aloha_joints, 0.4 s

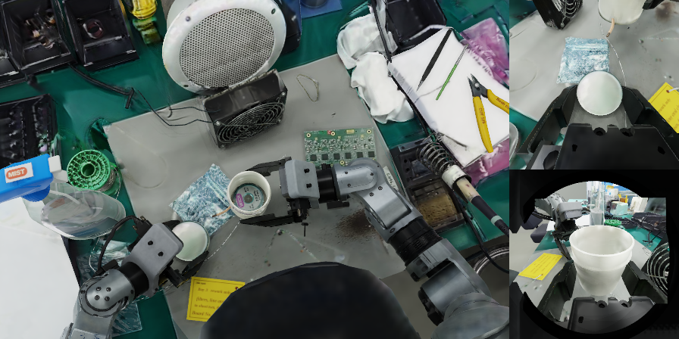R joints -24 -20 16 13 12 -10 64, 245 1 68, 17 97 -18, 99 -17 -1, 59. L joints -6 56 -22 -14 -24 15 -36, 217 102 10, 35 -71 -61, -89 -45 1, 62. Camera 113 26 714, 25 -8 -96, -29 -96 0
[-0.104, 0.976, -0.377, -0.249, -0.421, 0.261, -0.624, 0.76, -0.412, -0.346, 0.275, 0.230, 0.217, -0.175, 1.125, 0.72]

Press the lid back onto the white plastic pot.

[-0.096, 1.015, -0.341, -0.321, -0.453, 0.320, -0.620, 0.25, -0.412, -0.346, 0.275, 0.230, 0.217, -0.175, 1.125, 0.22]
